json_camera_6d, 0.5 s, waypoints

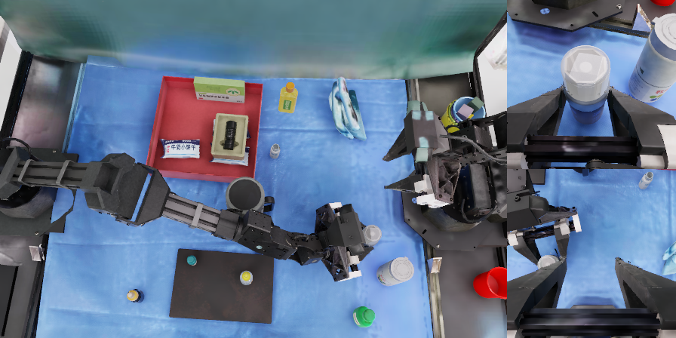R 241 5 747, -57 27 77, 2 -94 34, 46. L 236 147 896, 86 1 52, 20 92 -35, 38. Camera 942, 1 -35 -94
{"right": {"position": [0.241, 0.005, 0.747], "rotation": [-0.819, -0.214, -0.532, 0.022, -0.938, 0.345], "gripper": 0.046}, "left": {"position": [0.236, 0.147, 0.896], "rotation": [0.478, -0.401, -0.782, 0.197, 0.916, -0.349], "gripper": 0.038}}

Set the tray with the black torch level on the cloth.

{"right": {"position": [0.241, 0.005, 0.747], "rotation": [-0.819, -0.221, -0.529, 0.031, -0.938, 0.345], "gripper": 0.021}, "left": {"position": [0.236, 0.147, 0.896], "rotation": [0.477, -0.398, -0.784, 0.196, 0.917, -0.347], "gripper": 0.065}}
